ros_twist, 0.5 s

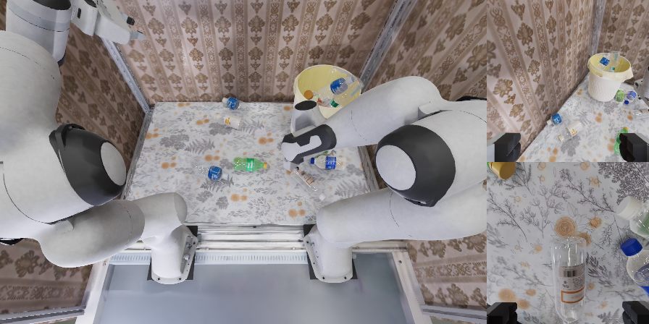R 286 -228 144, -20 -16 -97, 63 -78 0, 78. L 487 328 595, 39 -64 -66, -86 -51 0, 77. Camera -169 6 952, 49 2 -87, 0 -100 -3

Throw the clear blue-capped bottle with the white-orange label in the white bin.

right_twist: {linear: {x: 0.000, y: 0.000, z: 0.000}, angular: {x: 0.00, y: 0.00, z: 0.00}}
right_gripper: {position: 0.078}
left_twist: {linear: {x: -0.004, y: 0.040, z: 0.009}, angular: {x: 0.00, y: 0.00, z: -0.01}}
left_gripper: {position: 0.078}
